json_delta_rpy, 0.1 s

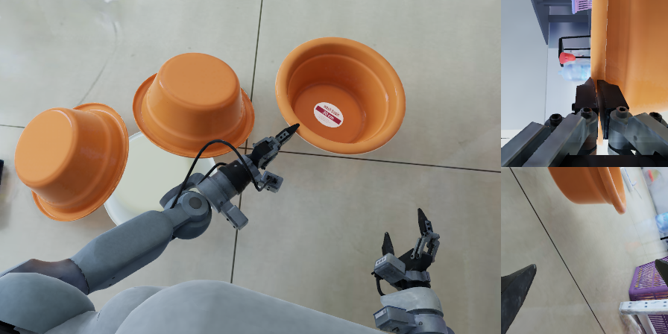R 337 -225 209, 88 24 -42, 48 -31 82, 101. L 462 40 217, 85 -53 -4, -4 2 -100, 3. Camera 114 31 1196, 23 7 -97, 30 -95 0

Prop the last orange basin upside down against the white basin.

{"left": {"position": {"x": -0.5, "y": 0.0, "z": 0.9}, "grip": 0.00}}
